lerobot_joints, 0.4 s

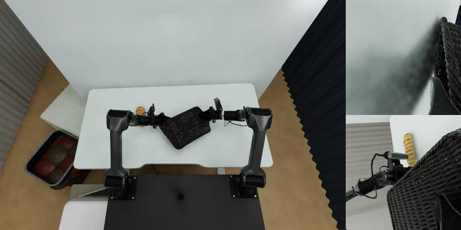R joints -7 140 -68 88 74 -65, 400 -121 128, 15 94 -29, -12 -28 -95, 9. L joints -6 142 -67 -99 57 63, 398 77 65, 25 -85 -46, 19 -42 89, 27. Camera -145 36 1144, 47 1 -88, -1 -100 -1
{"right_j1.pos": -7.3, "right_j2.pos": 140.4, "right_j3.pos": -68.4, "right_j4.pos": 88.0, "right_j5.pos": 74.2, "right_j6.pos": -65.0, "right_grip.pos": 9, "left_j1.pos": -6.4, "left_j2.pos": 141.5, "left_j3.pos": -67.0, "left_j4.pos": -99.4, "left_j5.pos": 56.8, "left_j6.pos": 63.2, "left_grip.pos": 28}

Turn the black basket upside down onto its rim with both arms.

{"right_j1.pos": -5.1, "right_j2.pos": 141.7, "right_j3.pos": -68.7, "right_j4.pos": 86.4, "right_j5.pos": 67.7, "right_j6.pos": -65.5, "right_grip.pos": 11, "left_j1.pos": -7.9, "left_j2.pos": 141.0, "left_j3.pos": -65.0, "left_j4.pos": -97.3, "left_j5.pos": 53.2, "left_j6.pos": 65.6, "left_grip.pos": 27}
